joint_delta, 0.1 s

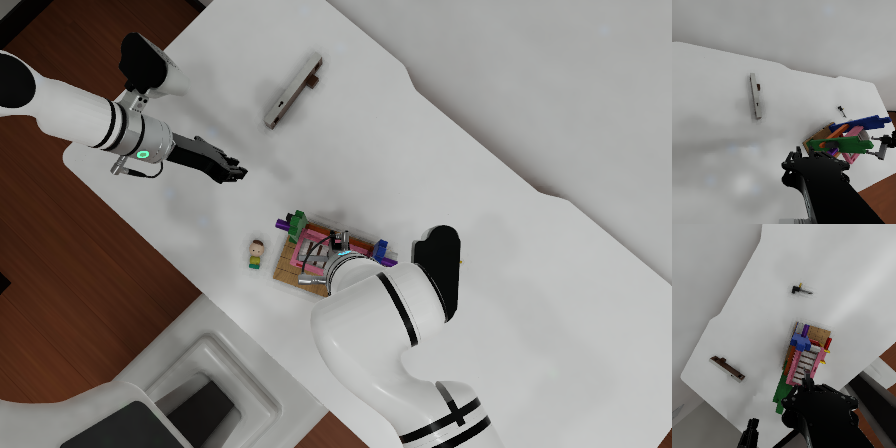R joints 82 92 32 72 90 -64 -63, 339 9 203, 4 21 -98, -74 -65 -17, 7. L joints -54 -53 5 -100 9 0 38, 339 221 165, 33 -37 -87, -8 -93 36, 20. Camera 319 -14 843, 9 9 -99, 68 -73 0

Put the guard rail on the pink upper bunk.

R505518504468527479554493 L501501498496502504502501
